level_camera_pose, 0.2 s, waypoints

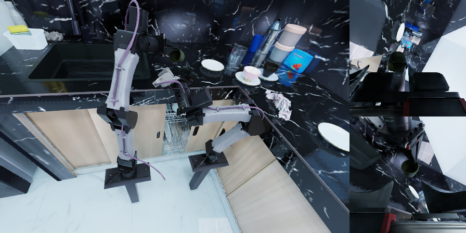R 53 312 585, -31 -43 85, 66 -74 -13, 86. L 24 249 648, 62 31 72, -3 -90 42, 6. Camera 416, 8 72 69, 99 -11 0
R513578396469457585566426487086 L506562412562531572497410542006

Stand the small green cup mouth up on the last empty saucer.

R513575402469456584569429488087 L506562412562531572497409542000
